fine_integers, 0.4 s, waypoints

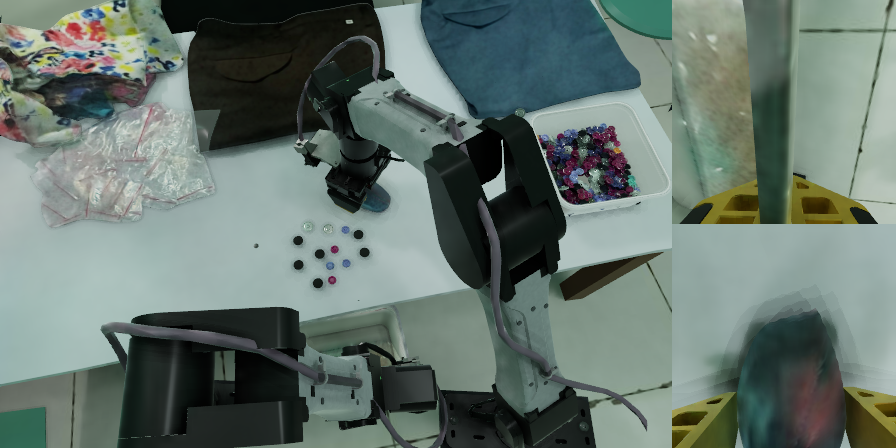R 360 0 19, 2 0 -100, 88 -47 1, 49. L 45 2 -86, 11 4 -99, -97 -22 -12, 3. Camera -12 -11 709, 40 6 -91, 4 -100 -5
35966,24,1897,26875,16142,226,4897,4524,189,-8609,-23791,18895,-934,287

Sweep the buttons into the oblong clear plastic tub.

27303,1007,1086,26597,16630,-181,754,4524,208,-8602,-23819,18937,-1020,0
